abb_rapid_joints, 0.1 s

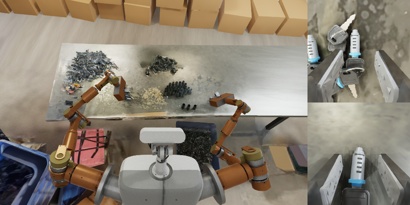R joints 150 -86 -40 -88 17 91 -54, 620 -456 19, 58 29 -76, 43 -90 -1, 32. L joints -1 68 -43 -67 -68 89 43, 612 221 58, 0 -29 -96, -100 2 0, 26. Camera -130 46 1284, 49 -3 -87, -1 -100 2
T_ROB_R: MoveAbsJ [150.4,-86.3,-39.7,-88.0,16.8,91.2,-53.7], vmax, fine, tool0;
T_ROB_R: g_MoveTo 31.9;
T_ROB_L: MoveAbsJ [-1.1,68.0,-43.2,-66.8,-67.5,89.1,42.7], vmax, fine, tool0;
T_ROB_L: g_MoveTo 26.4;

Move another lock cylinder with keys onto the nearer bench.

T_ROB_R: MoveAbsJ [150.8,-86.0,-39.9,-88.7,16.7,92.5,-53.3], vmax, fine, tool0;
T_ROB_R: g_MoveTo 31.4;
T_ROB_L: MoveAbsJ [-1.4,68.1,-43.2,-66.5,-67.6,89.3,42.7], vmax, fine, tool0;
T_ROB_L: g_MoveTo 26.0;
